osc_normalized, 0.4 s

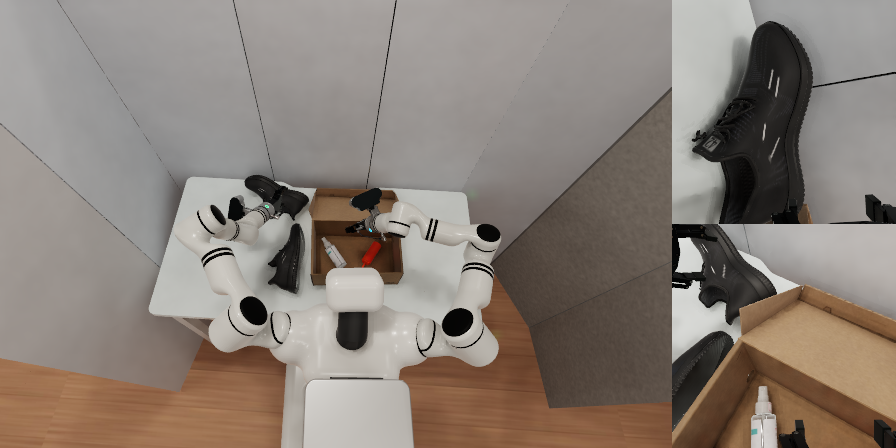R 427 -18 197, 39 29 -87, 52 -85 -4, 62. L 546 256 164, 77 -23 -60, 56 -22 80, 62. Camera -172 40 1329, 47 1 -88, 5 -100 2

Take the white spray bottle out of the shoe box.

[-0.288, 0.188, -0.127, -0.187, 0.210, 0.046, -1.00, 0.000, -0.012, -0.017, -0.073, 0.074, 0.027, -1.00]
